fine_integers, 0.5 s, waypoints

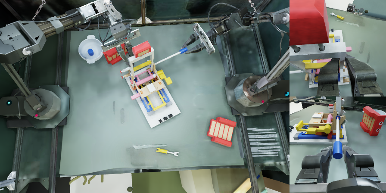R 203 -179 108, -37 86 -34, 92 40 1, 18. L 105 62 202, -79 -33 -52, -39 92 1, 8. Camera -204 20 861, 26 -1 -97, -6 -100 -1
20336,-17900,10845,-10934,-16799,-7806,1803,10461,6207,20236,4273,-20842,2320,779

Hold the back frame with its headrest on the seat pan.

20274,-17910,10875,-10935,-16803,-7831,0,10441,6345,20378,4465,-20937,2464,0
